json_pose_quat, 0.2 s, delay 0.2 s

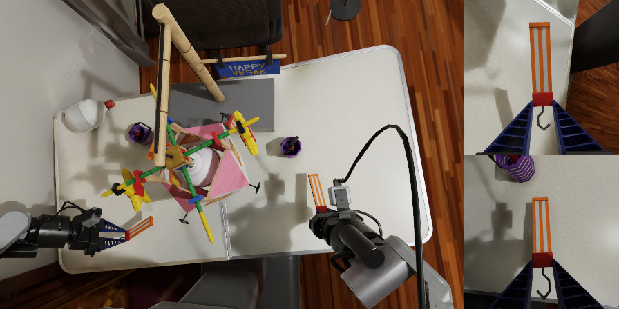R 219 -300 103, 33 23 -92, 10 -97 -20, 29. L 132 294 103, -14 -67 -73, -82 -34 46, 29. Camera 284 -201 903, 11 19 -98, 0 -98 -19
{"right": {"position": [0.219, -0.300, 0.103], "rotation": [0.110, -0.978, -0.034, -0.173], "gripper": 0.029}, "left": {"position": [0.132, 0.294, 0.103], "rotation": [0.348, 0.811, -0.457, 0.110], "gripper": 0.029}}

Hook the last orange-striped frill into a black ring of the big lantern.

{"right": {"position": [0.227, -0.282, 0.119], "rotation": [0.128, -0.985, 0.030, -0.110], "gripper": 0.000}, "left": {"position": [0.137, 0.258, 0.114], "rotation": [0.409, 0.849, -0.322, 0.090], "gripper": 0.000}}
